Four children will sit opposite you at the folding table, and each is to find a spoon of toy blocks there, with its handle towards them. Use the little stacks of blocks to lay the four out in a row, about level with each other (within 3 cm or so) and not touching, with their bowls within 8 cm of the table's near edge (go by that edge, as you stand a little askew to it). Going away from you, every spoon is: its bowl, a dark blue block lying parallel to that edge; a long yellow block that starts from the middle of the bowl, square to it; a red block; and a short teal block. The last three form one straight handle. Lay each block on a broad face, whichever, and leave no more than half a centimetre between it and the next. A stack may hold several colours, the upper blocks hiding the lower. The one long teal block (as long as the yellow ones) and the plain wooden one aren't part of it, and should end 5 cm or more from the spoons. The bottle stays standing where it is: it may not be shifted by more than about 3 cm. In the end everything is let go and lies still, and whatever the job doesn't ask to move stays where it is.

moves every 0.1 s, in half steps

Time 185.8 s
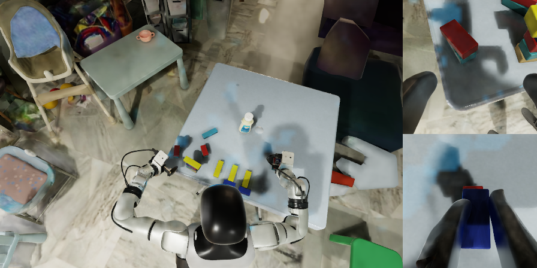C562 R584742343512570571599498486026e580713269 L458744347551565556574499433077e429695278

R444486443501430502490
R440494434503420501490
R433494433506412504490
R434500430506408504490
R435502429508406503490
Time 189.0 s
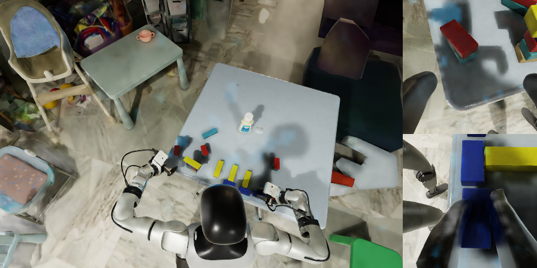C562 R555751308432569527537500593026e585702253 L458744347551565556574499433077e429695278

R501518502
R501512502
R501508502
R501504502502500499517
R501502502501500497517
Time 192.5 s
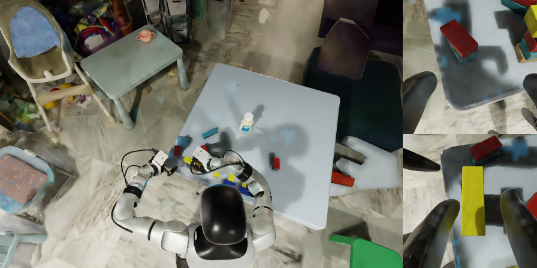C562 R485732341440571538555501584047e548707306 L458744347551565556574499433077e429695278

R494484505505498502500
R494484505505498502500
R493484504505498502500
R494484505507498501500
R494484505507500501500
R494484505507498501500
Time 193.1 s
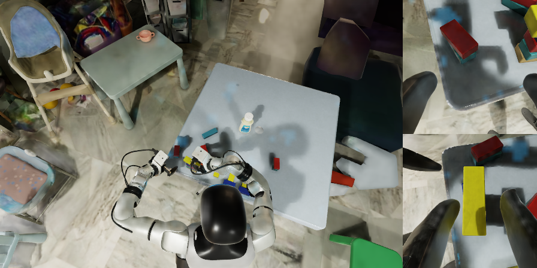C562 R485732341440570538555501584047e548707306 L458744347551565556574499433077e429695278

R494484505505498502500
R494486505505498502500
R494486505505498502500
R494486505507500501500
R494486505506500499500
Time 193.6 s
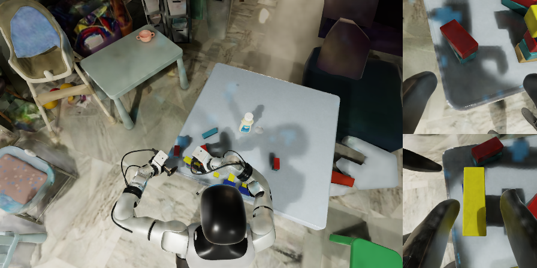C562 R485732341440570538555501584047e548707306 L458744347551565556574499433077e429695278

R494486505
R495486503
R493484504505498502500
R493484504505498502500
R492492506505498502500
R492500506508498503500
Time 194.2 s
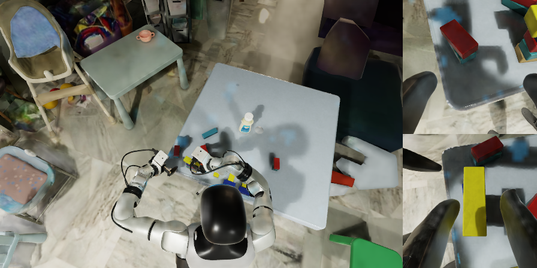C562 R485732341440570538555501584047e548707306 L458744347551565556574499433077e429695278

R490512507508498503500
R490518507510498502500
R488514508510498502500
R488510508510500502500
R490500507507498501460
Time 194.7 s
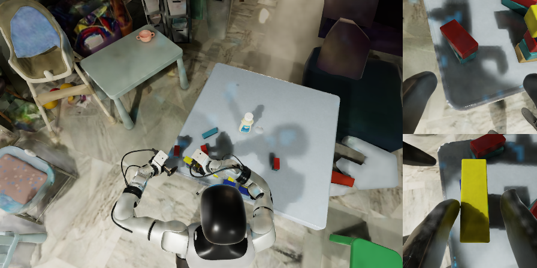C562 R484738341440569540555499584040e549710304 L458744347551565556574499433077e429695278

R492494506505498502460
R494490505504498500468
R496488504506498499475
R496488504506498499475
R496488504506498499475
R495488503
R496488504
R496488504
R496488504
R513480504502506499490
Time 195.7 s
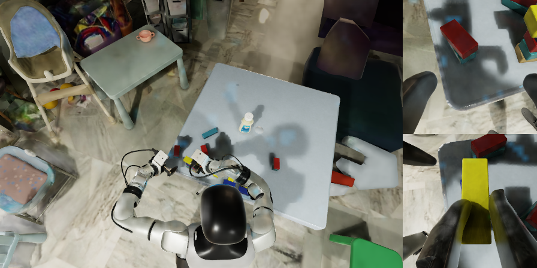C562 R484738341440569540555499584026e549711304 L458744347551565556574499433077e429695278

R531470504499514498490
R563464504500532500490
R585464504501542502490
R613472502504556503490
R630478500505564502490
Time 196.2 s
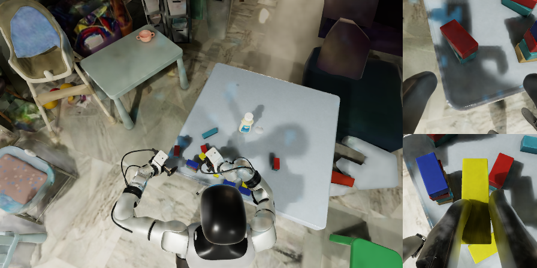C562 R504735343457571556579499562026e556716298 L458744347551565556574499433077e429695278

R640494485506572504490e576528433
R646500478506578504490e581520421
R641510465507580505490
R635514457507580505490
R631516454508576503490
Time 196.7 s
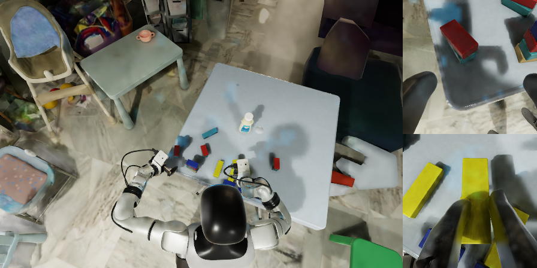C562 R538742334497572569600499506026e570722277 L458744347551565556574499433077e429695278

R627516454511574499490e529506394
R607516455511562499490e519500405
R589516460511552499490
R555510477509534500490
R535506489508522498490
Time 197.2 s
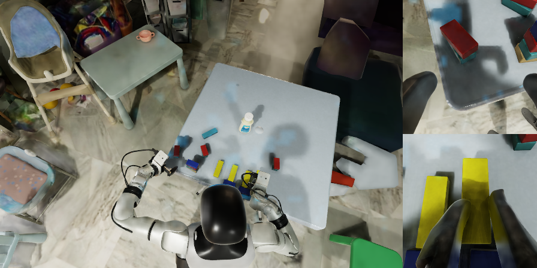C562 R559748324526570566594498465026e573723258 L458744347551565556574499433077e429695278

R514500497506508499490
R505500497
hold
hold
hold
R512504492 L517486498499496503500
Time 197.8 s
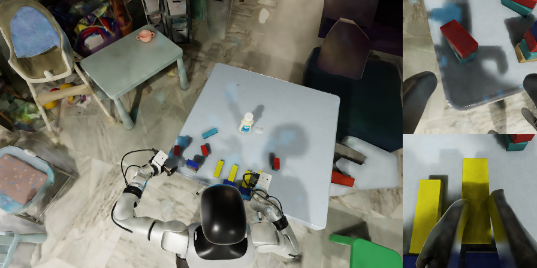C562 R561748323527569567593499463026e572723256 L458744347551565556574500433077e429695278

R524512486 L534472496497494504500
R524518486 L570458492496488502500
R515518490 L593452489495482503500
R506520490 L607462482492480502500
R502518490 L608474479490482503500
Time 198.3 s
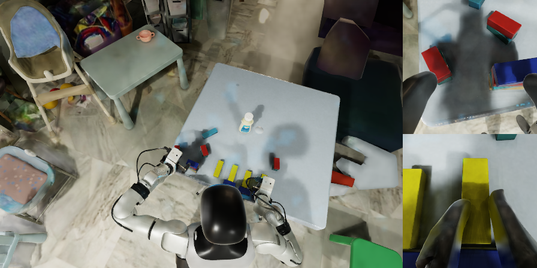C562 R564752320528569567593499463026e573721250 L474735346541568561582501443077e430692281

R496514491 L586488479490486503500
R496512493 L562494485493488504500
R497508495 L531498491496492502500
R498506496 L518498495
R498504496500500500517 L506498499
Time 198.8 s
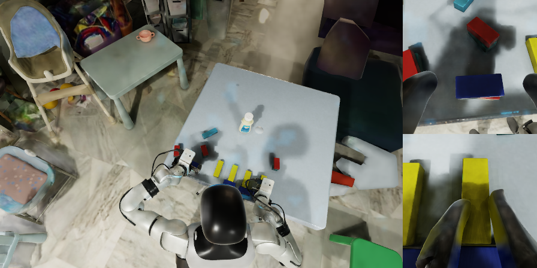C562 R564753319528568568593499463027e572721249 L483734344536571561586500449077e434696287

R498504496500500500517 L506498499
R499490498500498500514 L508498498
R501476502 L508498498
R519460524500492500500 L506498499
R535452547502488499500 L506498499
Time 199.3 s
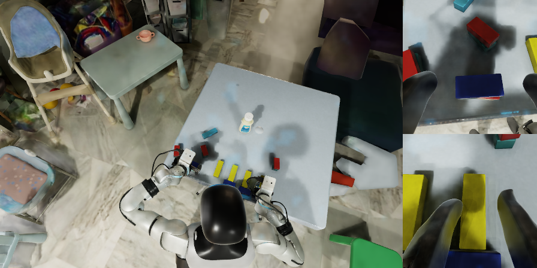C562 R566748322526567570594498466042e575719251 L483734344536571561586500449077e434696287

R559458573503484501505 L506498499
R571468588504482503505 L506498499
R582480593504482503500 L506498499
R582488591503482501500 L506498499
R572494571502488499500 L506498499
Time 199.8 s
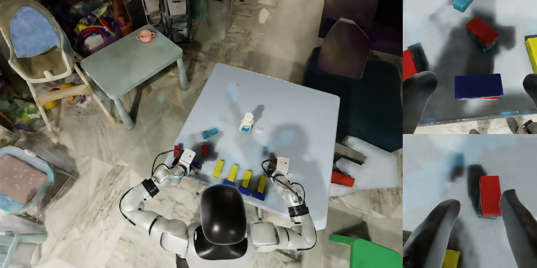C562 R580741342514564576598499482046e583710264 L483734344536571561586500449077e434696287

R556502550502490499500 L504498500e503514501
R533506521 L503498501e503512501
R519500511
R507494505 L496496504
R507492505 L497498504
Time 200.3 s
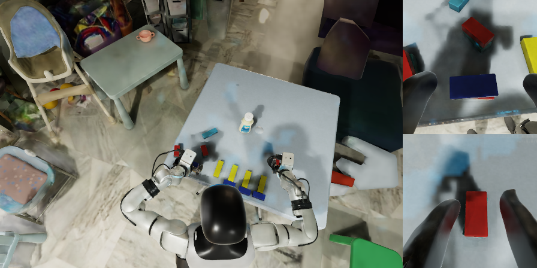C562 R585743346511564576599500486046e583708267 L485734343538571560585499448077e434697287

R507490505 L497498504
R507490505 L497498504
R507490505
R505490506
R507490505 L497498504
R504492504 L499498503
R504494504
R504494504
R504494504
R504494503
R504494503
R504496503
R504496503
R504496503
R504494503
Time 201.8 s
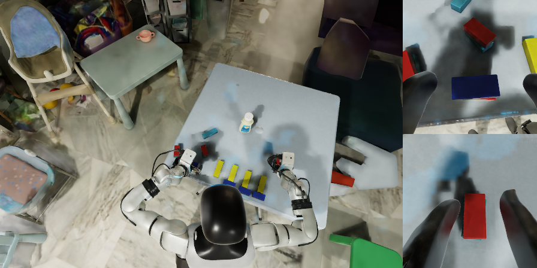C562 R585742347512564576599499485046e583708268 L484734344537570561586499449077e434698287

R503496501
R503496501
R501496502
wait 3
R501506502 L498510501500498500500
R501516502500502500500 L496518500500494500500
R501530502 L494532501500488500500
R500540500499504498500 L493542499498486501500
R502538499 L495542498498488501500
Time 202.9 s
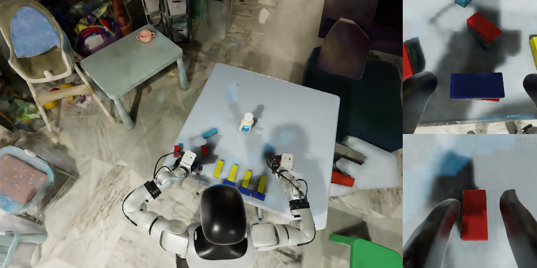C562 R585747347513564576599499483046e582710268 L484739344533570563589500453077e435700287

R502532499 L493536499499490503500
R502518499500500500460 L495522498500494500460
R500510500500500500460 L496512497500496500460
R498504501500500500468 L498508496498498501460
R497504499498500501475 L498508496498500501460
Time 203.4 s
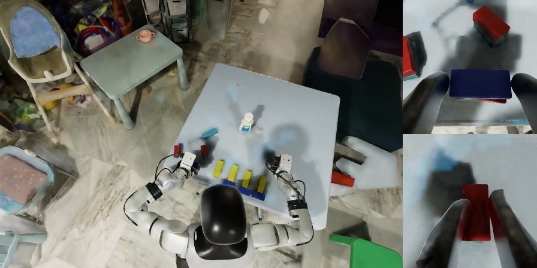C562 R586749347514563576599498483026e582712268 L483741345531570565590500457055e435703286

R497504499498500501475 L500508496498500501460
R497504499498500501475 L500508496498500501460
R497504499 L499508494
R497504499 L499508494
R497504499 L499508494
R499504498 L499508494
R494492496 L506492490
R490478494499502503490 L511478486
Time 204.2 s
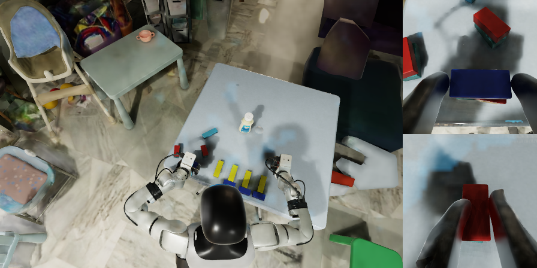C562 R585749347514564576598498483026e581712268 L483741344530570565590501457055e436703287

R470472484499512503490 L537474468496498500490
R452474475501522502490 L559476457
R435490468501526502490 L584498440496496497490
R434502466500526500490 L591520432497494499490e562570520
R451514473497520499490 L587542432497494499490e572580509
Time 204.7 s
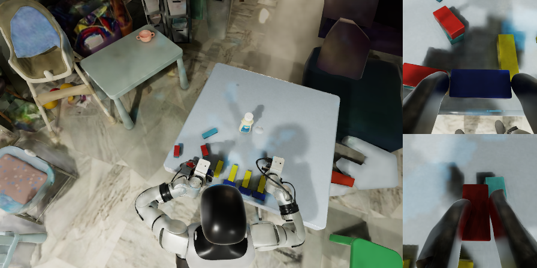C562 R575746342527563573594499466026e578718266 L500739333530570565591498460055e443710291

R467518483497510499490 L573552441499494503490
R485512492 L543548465503494505490
R491506496 L525544478
R495504498 L505528488
R494504496 L504516491
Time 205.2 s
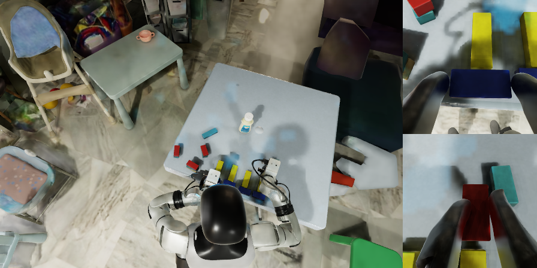C562 R573747340529564571593499463026e576720266 L508747328526570567593501463055e452720290

R494506496 L504506491
R494504496 L504506491
R494504496 L504506491
R494504496 L504506491
R494504496 L504506491
R495506498 L504506491
R495506498 L504506491
R496504497 L504504491
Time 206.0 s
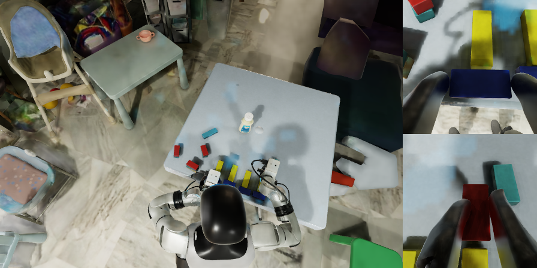C562 R572747340529564571593499463026e575721266 L507748327526570567593501463055e452720289

L504502494
hold
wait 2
R500508500 L504504498
R501512502 L506510499
R502518499 L506518504
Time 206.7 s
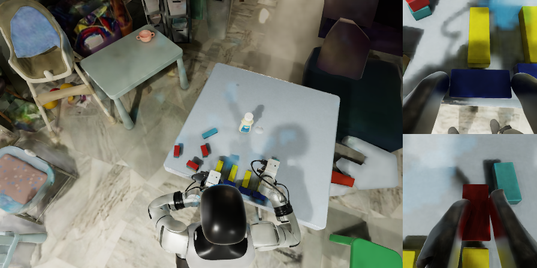C562 R572749340529564571593499463026e575721266 L508749327526570566593501462055e453721289

R500522496 L504524507
R498520492 L502524513
R497516490 L503520514
R496512493 L501514511
R496508496 L502510508
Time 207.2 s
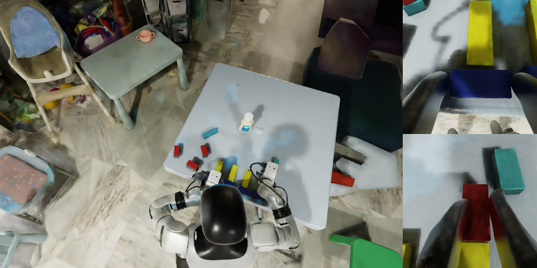C562 R572752338530564571593498463026e574722264 L509753329526570566593501463055e454722289

R496504497 L501504506
L499504503
R498500501503500501517 L498502501498500501514
R498500501501500502517 L498502501498500501511
R499486503500496500514 L499490503498500501509
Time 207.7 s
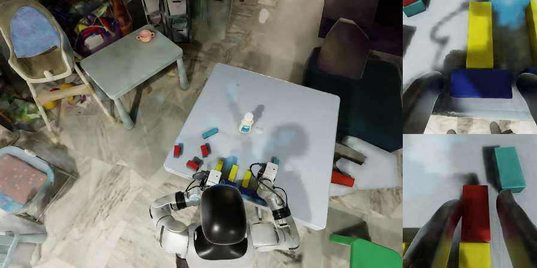C562 R572752338530564571593499463041e575721263 L509753329526570566593500463065e454721289

R500474504500492500500 L498474505500498500500
R513462521506466499506 L488460535500482500500
R525454537511442499506 L478454563500466500500
R533464539511436499500 L464460597500446500487
R530474537510442502500 L453466615497434499487
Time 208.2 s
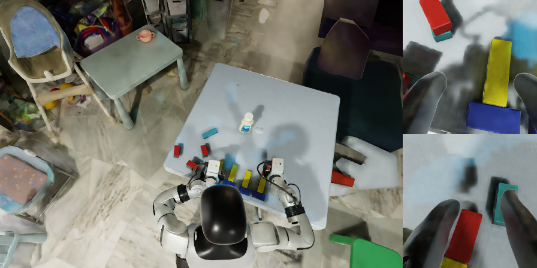C562 R575745344504560580600499496047e582712263 L506745341512569571599501483056e459718294

R520486521505468502500 L448476624497428499488
R516492510503488501500 L447482621497428499494
R504496504 L454490595498442501500
R507494505 L458494573500456500500
R506492504 L473496540500476500500
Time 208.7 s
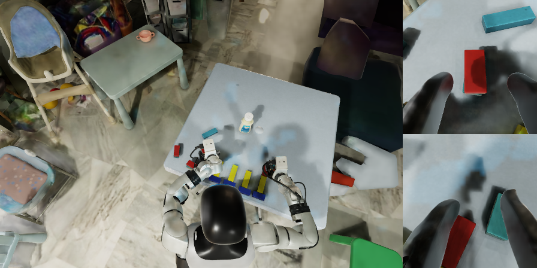C562 R576745345495559580600500506047e583709264 L497743361482571569597501524048e470712302

R506492504 L486494521500488500500
R504492504 L496492509
R504492504 L499490507
R504492504 L501488506
R504492504 L501488506
R504492504 L501488506
R504492504 L501488506
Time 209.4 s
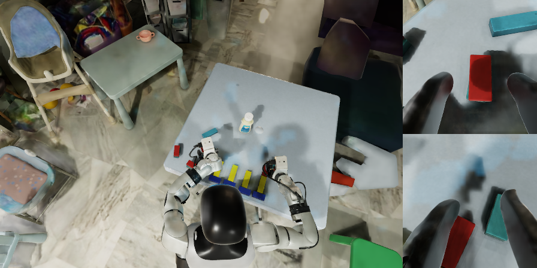C562 R576744345496559581600499506047e583709264 L496743362480571568596502528048e471712302

R504494503 L501488506
R504498503 L500494504
L500494504
L500494504
L502494504
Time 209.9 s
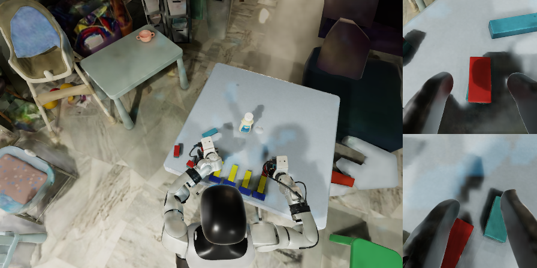C562 R577744346496558581600499505047e583709264 L496743362479571568596501528048e471711302

L502494504
L502494504
L502494504
L502494504
L501494502
L501494502
L501496502
L501494502
L501494502
L501494502
L501496502
L502496504
L501496502
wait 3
L501508502
L501518502
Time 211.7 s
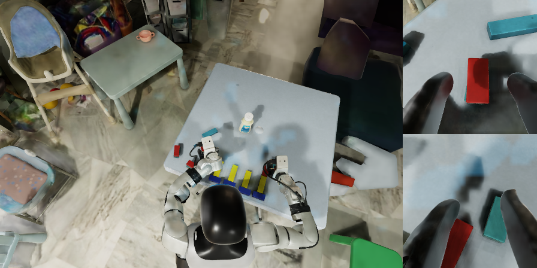C562 R577744346496558581600499505047e583709264 L496742363480570568596500527048e471711302

L498534501
L496546500
L496544500
L496538500
L497524499502500504460
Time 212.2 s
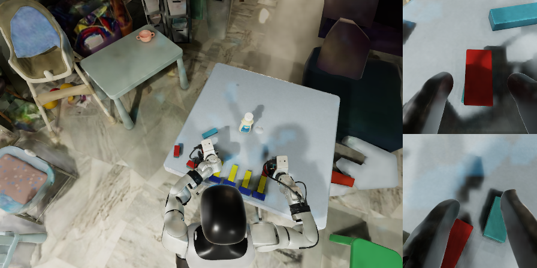C562 R577744346496558581600499505047e583709264 L496750363480570568596500528041e473713301

L496514497502500504460
L496506497501502502466
L498506496499502503475
L498506496499502503474
L496508497499500503475
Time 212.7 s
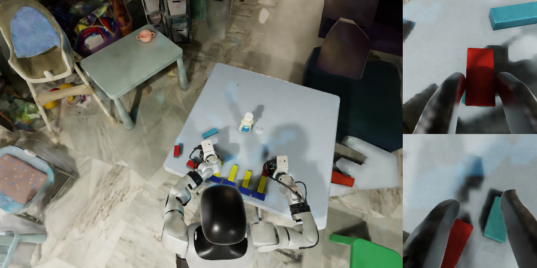C562 R577744346496558581600499505047e583709264 L496750363480570569596500527026e473714301

L498506496
L498506496
L498506496
L499506498
L501492497
L504478496499504503490
L532470488498516501490
L555466486500526500490
L585474477498540501490
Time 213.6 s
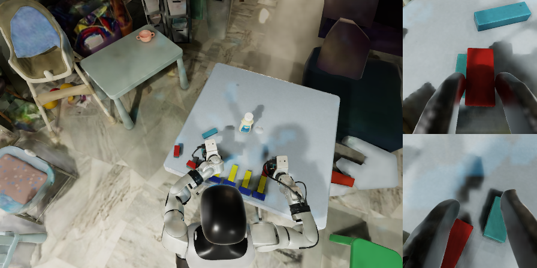C562 R577744346496558581600499505047e583709264 L502745362487569571598501518026e473712302

L605484469498550501490
L621500464498558501490
L622508463498560501490
L611518467499554503490
L596522472500548504490
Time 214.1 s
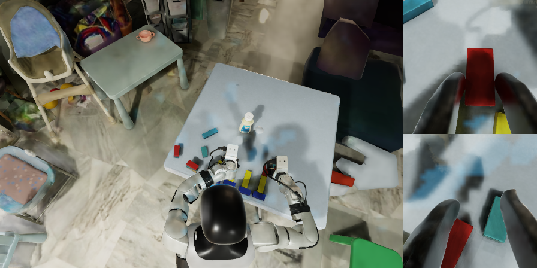C562 R577744346496558581600499505047e583709264 L529745355518570569597499476026e481710302

L565524483500534504490
L542522490502522504490
L516516496501510502490
L504506500
hold
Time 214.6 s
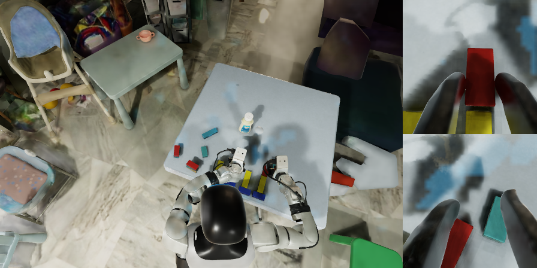C562 R577744346496558581600499505047e583709264 L537748352526570566593500463025e486708301

hold
hold
L501506502
L502510504501502502490
L496518504
L499522498
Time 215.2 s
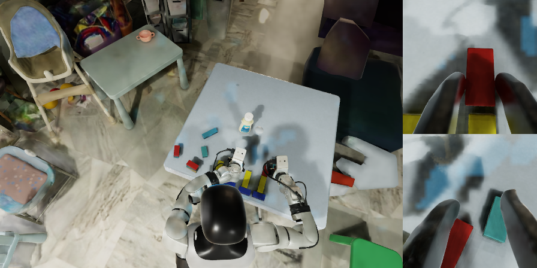C562 R577744346496558581600499505047e583709264 L537750353526570566593501462025e486709301

L496520493
L494520487
L496514488
L495510494
L496506497
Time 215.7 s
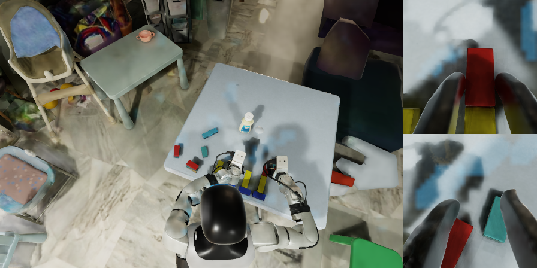C562 R577744346496558581600499505047e583709264 L537753351527570566592500461026e486711300

L496506497
L497504499501498502516
L497504499501500502516
L493494499501498502514
L493482499
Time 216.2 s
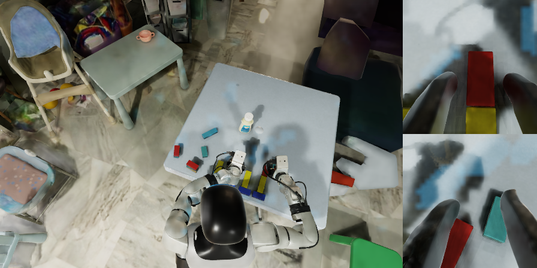C562 R577744346496558581600499505047e583709264 L537752351527569567592502461041e484711301

L470472502497496499500
L449464505497494499500
L420464509496490497500
L401468507496488497500
L377472513496484497500
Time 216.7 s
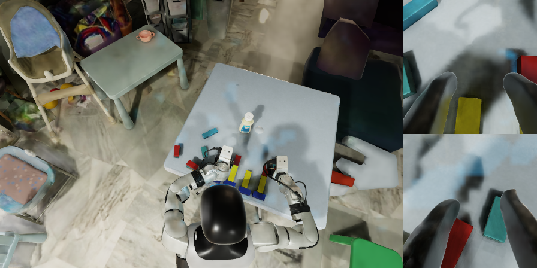C562 R577744346496558581600499505047e583709264 L518745355519570569595503470041e470710302

L366474514497484495500
L356480516497482495506
L352482518499482494506
L358486520499482494500
L361488523499482494500
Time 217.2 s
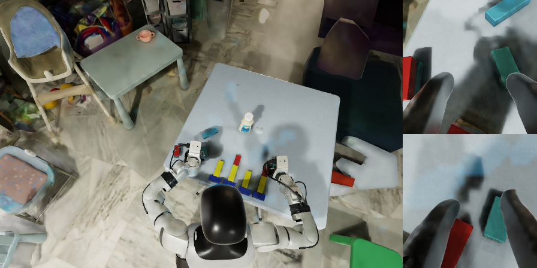C562 R577744346496558581600499505047e583709264 L483742359509570571599503485046e448707297

L378490521499484494500
L386494522499484494500e461488471
L414498516500488496500e476496479
L433496514502488499500
L460492509502492499500
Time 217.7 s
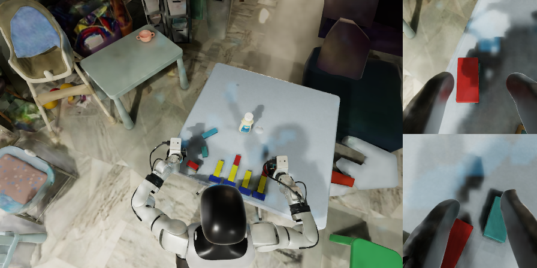C562 R577744346496558581600499505047e583709264 L464742362505571571600501493046e440704292

L475496504
L485498501
L486496503
L487498502
L487498500
L487496502
L487496502
L487496502
L487496502
L487496502
L487496502
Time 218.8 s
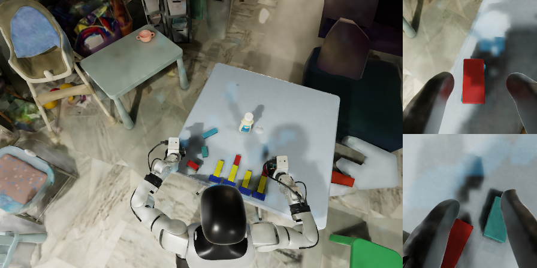C562 R577744346496558581600499505047e583709264 L463742363505570571600500493046e440704291

L491498500
L494500501
hold
hold
hold
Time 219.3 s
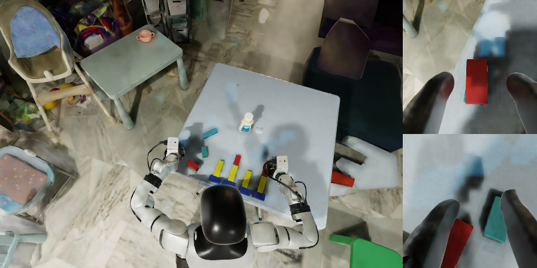C562 R577744346496558581600499505047e583709264 L462742363504570571600500494046e440704291

hold
L498510501
L498520501
L500534500
L503544501
L503542501
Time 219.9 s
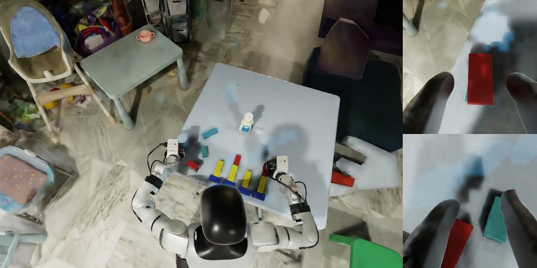C562 R577744346496558581600499505047e583709264 L461747363504571571600500495046e440706291

L501536502
L502522499501500502460
L502512499501500502460
L504504498500500500467
L505504497498502501474
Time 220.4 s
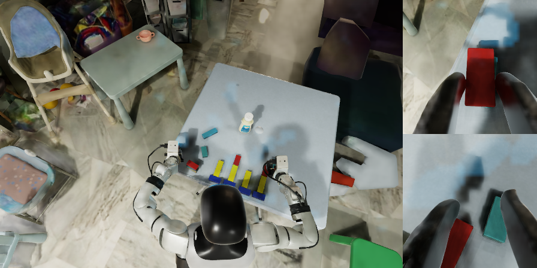C562 R577744346496558581600499505047e583709264 L461750363503570571600501496026e441708290

L505504497498502501474
L505504497498502501474
L505504497
L505504497
L505504497
L505504497
L508490498
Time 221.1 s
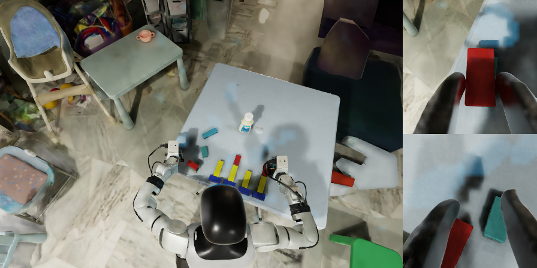C562 R577744346496558581600499505047e583709264 L461750363502570571600502495026e441708291

L512478496
L540468495501506497490
L560458499503508496490
L596462499503514496490
L621470495503520496490
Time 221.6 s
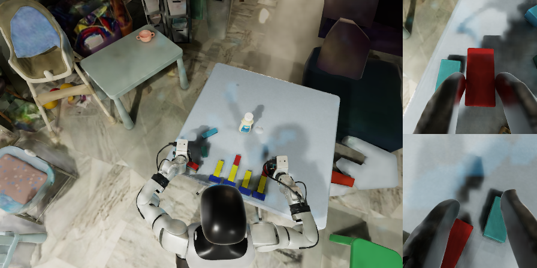C562 R577744346496558581600499505047e583709264 L475745362509571570599501487026e445708294

L637484492502522499490
L642492489501522502490
L642502489501522502490
L631508493501520502490
L610516496502516504490
